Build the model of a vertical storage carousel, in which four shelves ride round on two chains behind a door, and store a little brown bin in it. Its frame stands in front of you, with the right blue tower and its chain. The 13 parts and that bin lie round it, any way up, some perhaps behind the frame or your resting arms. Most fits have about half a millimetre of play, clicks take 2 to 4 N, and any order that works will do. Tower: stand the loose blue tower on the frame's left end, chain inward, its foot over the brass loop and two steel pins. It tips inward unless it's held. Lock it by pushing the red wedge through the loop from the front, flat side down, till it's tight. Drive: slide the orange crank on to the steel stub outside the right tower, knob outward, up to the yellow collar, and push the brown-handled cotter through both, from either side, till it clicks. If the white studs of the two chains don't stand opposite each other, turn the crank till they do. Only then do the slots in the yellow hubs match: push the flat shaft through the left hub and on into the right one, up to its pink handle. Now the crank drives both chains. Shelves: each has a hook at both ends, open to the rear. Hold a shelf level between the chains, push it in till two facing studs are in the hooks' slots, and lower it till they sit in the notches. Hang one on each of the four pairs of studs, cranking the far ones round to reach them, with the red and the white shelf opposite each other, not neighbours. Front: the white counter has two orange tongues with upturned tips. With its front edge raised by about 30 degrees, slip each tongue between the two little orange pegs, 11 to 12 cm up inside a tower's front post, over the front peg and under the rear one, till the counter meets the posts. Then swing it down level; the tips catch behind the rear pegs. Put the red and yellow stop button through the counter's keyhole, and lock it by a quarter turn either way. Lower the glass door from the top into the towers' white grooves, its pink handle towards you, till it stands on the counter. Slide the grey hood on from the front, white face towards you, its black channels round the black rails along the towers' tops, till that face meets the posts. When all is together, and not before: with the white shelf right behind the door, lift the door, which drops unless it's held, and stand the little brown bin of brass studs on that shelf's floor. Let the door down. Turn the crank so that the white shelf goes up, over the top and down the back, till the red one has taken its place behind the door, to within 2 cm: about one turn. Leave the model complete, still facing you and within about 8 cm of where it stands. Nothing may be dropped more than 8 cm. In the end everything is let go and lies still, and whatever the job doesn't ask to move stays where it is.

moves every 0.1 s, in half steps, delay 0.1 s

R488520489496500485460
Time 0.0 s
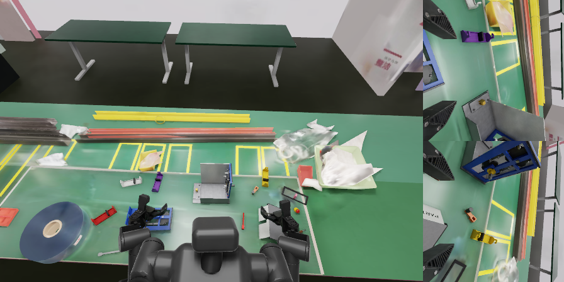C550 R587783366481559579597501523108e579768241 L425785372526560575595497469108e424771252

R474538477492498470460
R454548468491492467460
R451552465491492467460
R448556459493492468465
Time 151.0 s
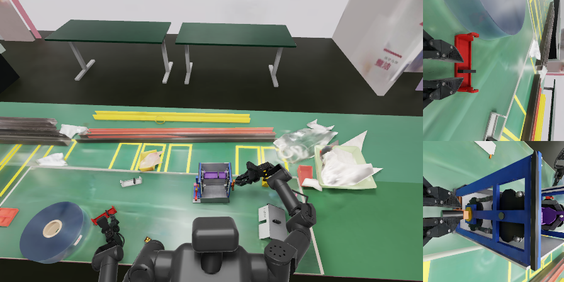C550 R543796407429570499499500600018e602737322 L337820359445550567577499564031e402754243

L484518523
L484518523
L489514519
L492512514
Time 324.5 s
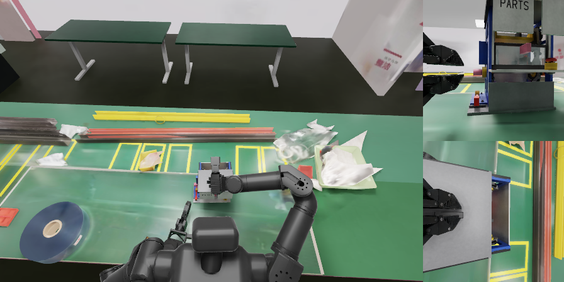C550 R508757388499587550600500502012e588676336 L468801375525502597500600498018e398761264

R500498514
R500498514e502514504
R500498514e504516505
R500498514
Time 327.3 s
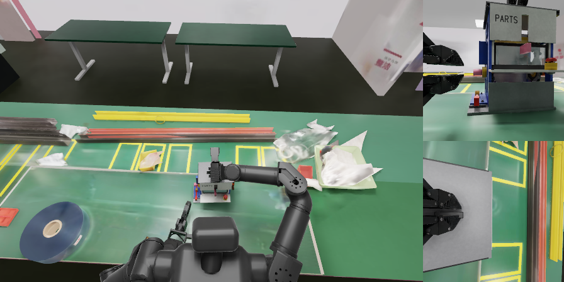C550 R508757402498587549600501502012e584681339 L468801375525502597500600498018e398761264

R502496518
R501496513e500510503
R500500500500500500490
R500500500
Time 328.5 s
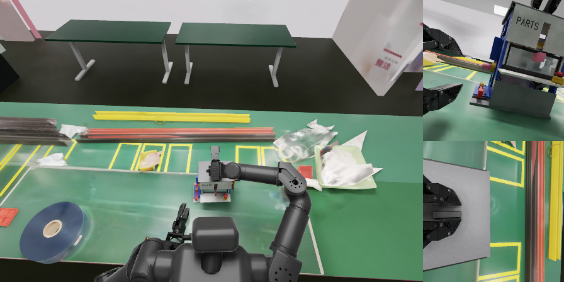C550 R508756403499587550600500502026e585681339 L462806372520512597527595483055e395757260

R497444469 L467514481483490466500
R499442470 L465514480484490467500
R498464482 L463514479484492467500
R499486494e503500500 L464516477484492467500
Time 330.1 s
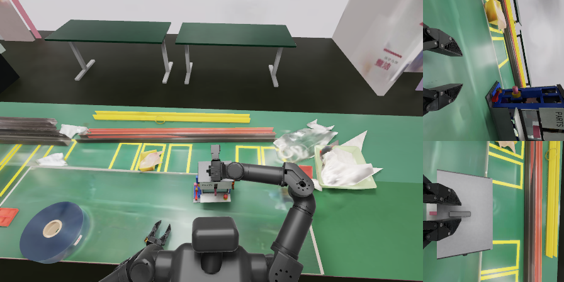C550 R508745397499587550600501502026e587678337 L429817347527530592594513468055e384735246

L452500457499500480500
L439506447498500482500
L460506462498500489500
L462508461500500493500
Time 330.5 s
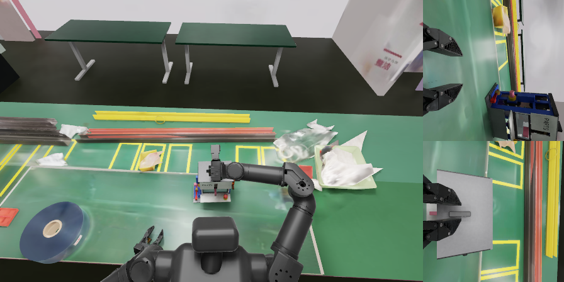C550 R508745397499587550600501502026e587678337 L420817339531526591595501468055e384734244

L457502453503504492500
L446508445502504494500
L462506461
L467514460500502500500
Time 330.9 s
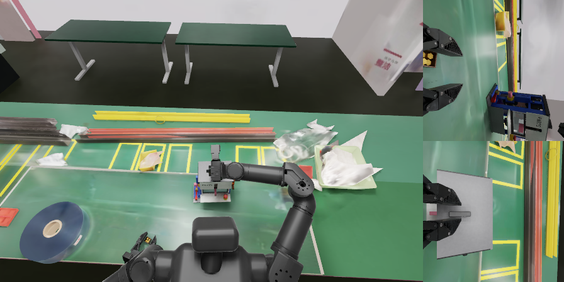C550 R508745397499587550600501502026e587678337 L413816331534523591594497465055e386734243

L462514449500504500500
L456522445498504503500
L469516461
L477512467498504503500e516510484
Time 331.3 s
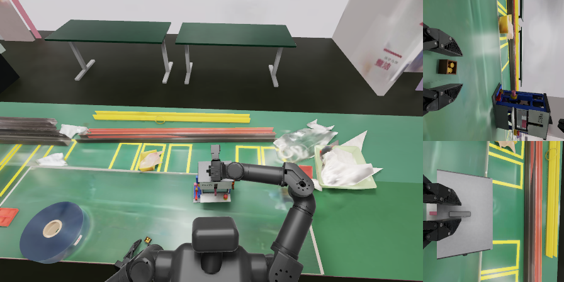C550 R508745397499587550600501502026e587678337 L404819321537523590593497463055e388737241

L481512467499506502500e517510483
L476512471498502503500
L483510479498502503500
L489508480
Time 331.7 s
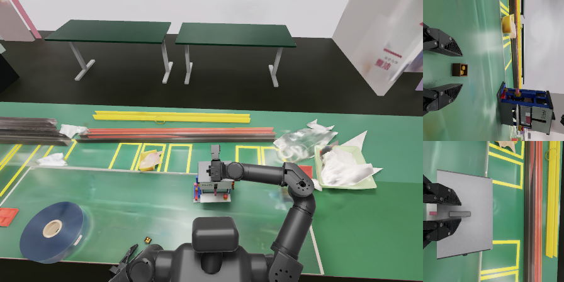C550 R508745397499587550600501502026e587678337 L401821315540525588591498459055e390738239

L491508481499502502500
L495506487
L494506491500502500500e516510487
L495506489e518510485
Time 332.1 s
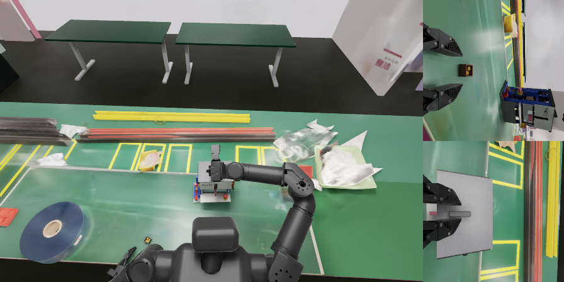C550 R508745397499587550600501502026e587678337 L400822312542526587590498457055e391739238

L487504491500500503500
L491502491
L495502497
hold
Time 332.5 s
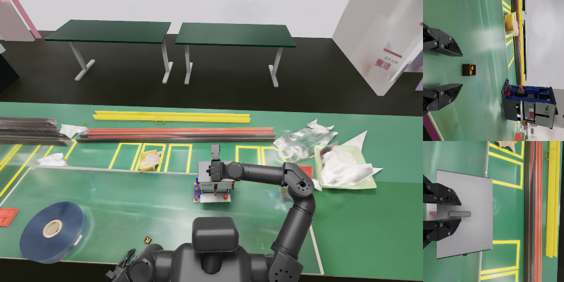C550 R508745397499587550600501502026e587678337 L398823310542527587590499457055e393740237

hold
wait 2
L511506522
L520510541498502499500
L516504536
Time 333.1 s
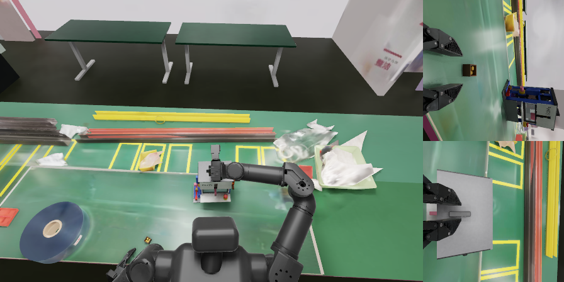C550 R508745397499587550600501502026e587678337 L400824313542527587590499457055e393741237

L514504529
L516510529
L517508531e505512503
L512506525e506510502
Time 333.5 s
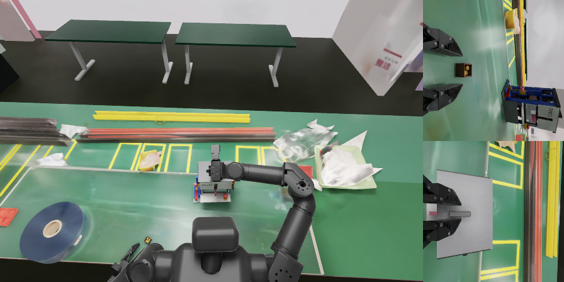C550 R508745397499587550600501502026e587678337 L403826320543527586590499456055e392742239

L507502522
L507502517
L507502515
L505502513
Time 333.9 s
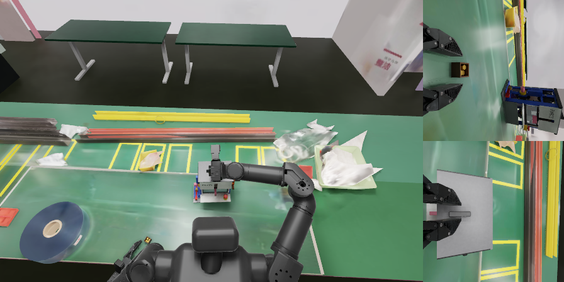C550 R508745397499587550600501502026e587678337 L404826323543527586590499456055e392743240

L505502511
L506502509
L506504512
L504502508
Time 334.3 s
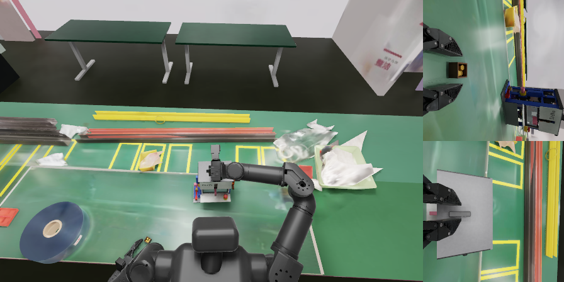C550 R508745397499587550600501502026e587678337 L405827325542527586590499456055e392743240

L502500504
hold
hold
R494510481494500515520 L502500501500500500462
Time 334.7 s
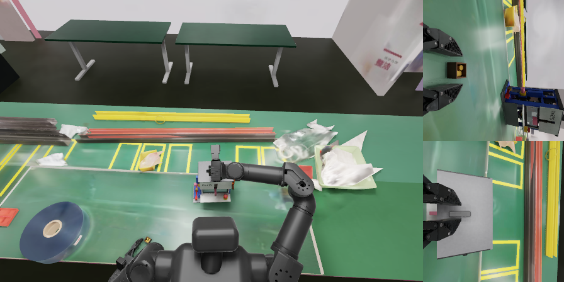C550 R508745397499587550600501502026e589679336 L405827325543527587590499456055e392743241

R487518459488500531520 L503502500500500500462
R490522451487502535515 L501472498500502500471
R491520454489502534506 L500440500500500500487
R494516467491502523500e543550484 L500444497500502500487
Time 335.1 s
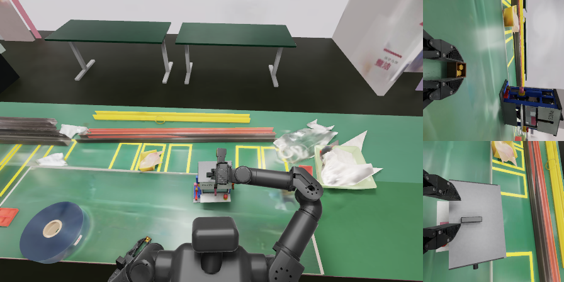C550 R506749389479587543597523501046e598685333 L405821326542526587590499457032e390739240

R494518467489504526500e545560481 L512476501495490489487
R488524458487504535500 L516498512491476479490
R493532461488506538500 L530500516488474472490
R494534467488506538500 L535500520486474471490
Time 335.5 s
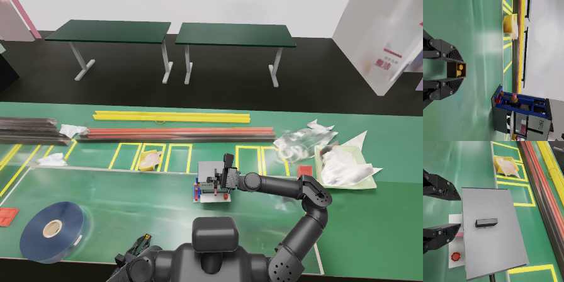C550 R504753382460583538589545496046e608695327 L408819328534527590594486469032e387733239

R497540476491508538500e547566455 L540500523486474471490
R498542482494510537500e543568452 L546500525486476471490e512498484
R498548482492512539500 L551500528485478472490e512500484
R502548484494512537500 L549498532485476472490
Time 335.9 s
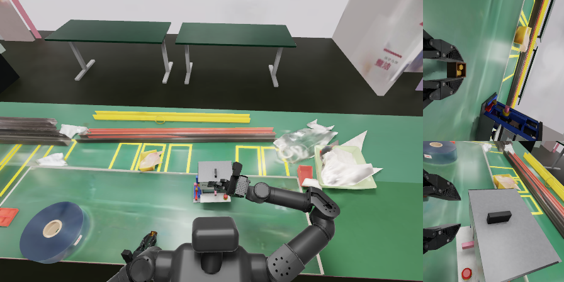C550 R502759379440570538573568489046e617706318 L416820333523532592593464489032e388732237

R506552485495514535500 L552494534485476472490
R508552486495514535500 L560496533482476473490
R510554482495514535500 L565492536481478475490
R513552485497516535500 L567490537480480473490
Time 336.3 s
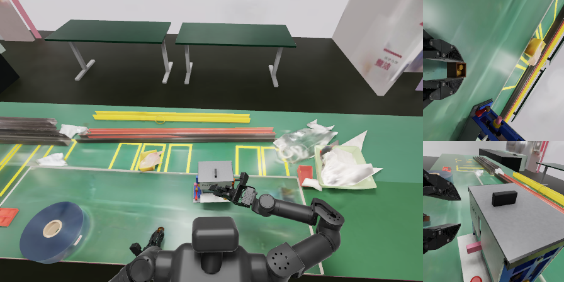C550 R503767377427552544550585483046e622713309 L427821339513542590585448511032e390734236

R509538487496510519500 L543488525490488483490
R512536486496508517500 L545486527489490488490e512518496
R512528494501512523500 L554494528482488487490
R519542491498512520500e505530472 L558480536485488487490
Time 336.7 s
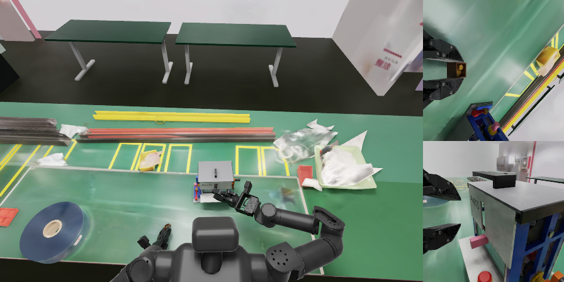C550 R504773375423539550534592480046e624718303 L437820344510551585577442526032e392738237

R514538490501510520500e503530475 L557480533486492492490
R517534497503512520500 L566480532483496496490
R518538495503514520500 L569476534483498496490
R513530495501510513500 L551478528491498496490
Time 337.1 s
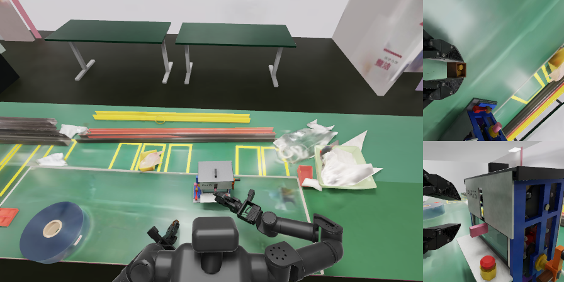C550 R507778375422525557517597481046e624723299 L449818349508563578574444538032e395745239

R513530495505508511500 L549476527495504504490e527540514
R519524504511510515500 L559478524492508511490e531548522
R522538501510512517500 L567468533494510513490
R513530499506508509500 L546474525498506506490
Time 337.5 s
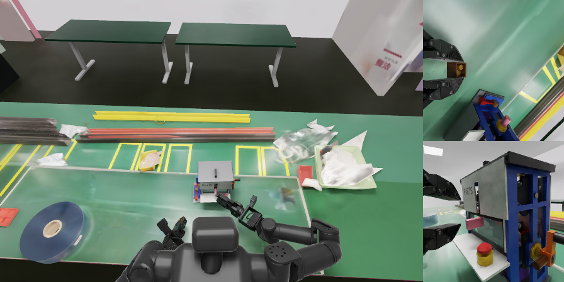C550 R510782375424515563507599486046e624727297 L458815353507568573578451538032e399752243

R518528503513508506500 L546472525504512512490
R527522514528510510500 L554474524504518525490
R521532508518508505500 L549472525505514518490
R507522500 L546472522509514519490
